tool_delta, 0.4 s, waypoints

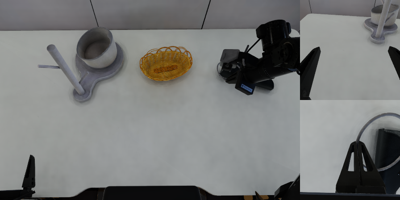R 243 585 324, -36 90 24, 33 -12 94, 4. L -337 544 76, -4 1 100, 100 -5 4, 97. Camera 670, 0 91 40, 100 0 0

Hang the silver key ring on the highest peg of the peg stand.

R648421490516528509496
